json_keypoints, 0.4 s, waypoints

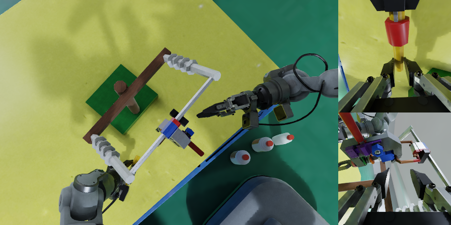R 495 -55 327, 40 88 26, -11 -24 97, 40. L 541 185 52, 2 -45 -89, 90 40 -18, 17. Camera 463 91 957, 14 -13 -98, -67 -74 0
{"right": {"points": [446.4, -160.1, 295.7, 498.3, -47.8, 298.2, 491.6, -62.0, 355.9]}, "left": {"points": [538.4, 239.4, 159.0, 557.8, 192.9, 48.6, 524.8, 178.1, 55.1]}}

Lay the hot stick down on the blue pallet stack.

{"right": {"points": [446.4, -160.0, 295.8, 498.2, -47.7, 298.0, 491.6, -62.0, 356.1]}, "left": {"points": [552.4, 243.3, 148.7, 557.4, 196.0, 38.0, 538.6, 189.9, 41.6]}}
